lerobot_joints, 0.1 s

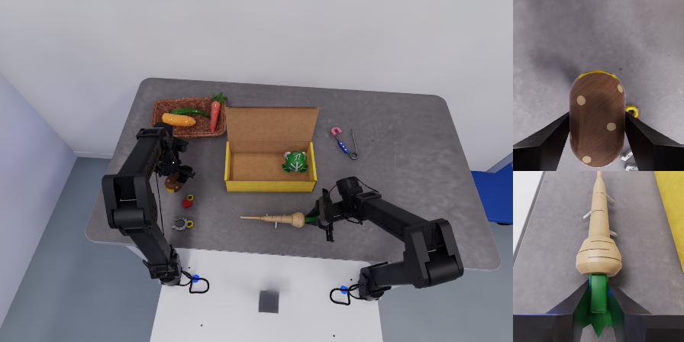R joints 17 80 34 -26 -40 -70, 203 -122 33, 0 67 -74, 100 5 4, 19. L joints 7 96 70 -59 3 28, 311 338 69, 6 -4 -100, -34 -94 2, 56. Camera -160 45 957, 50 2 -86, 7 -100 2
{"right_j1.pos": 17.2, "right_j2.pos": 80.4, "right_j3.pos": 34.1, "right_j4.pos": -26.1, "right_j5.pos": -40.1, "right_j6.pos": -70.3, "right_grip.pos": 21, "left_j1.pos": 6.6, "left_j2.pos": 96.4, "left_j3.pos": 69.7, "left_j4.pos": -58.7, "left_j5.pos": 2.7, "left_j6.pos": 28.0, "left_grip.pos": 64}

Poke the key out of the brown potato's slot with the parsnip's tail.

{"right_j1.pos": 17.2, "right_j2.pos": 80.4, "right_j3.pos": 34.1, "right_j4.pos": -26.1, "right_j5.pos": -40.1, "right_j6.pos": -70.2, "right_grip.pos": 0, "left_j1.pos": 1.8, "left_j2.pos": 91.7, "left_j3.pos": 64.4, "left_j4.pos": -59.8, "left_j5.pos": 1.7, "left_j6.pos": 34.6, "left_grip.pos": 18}
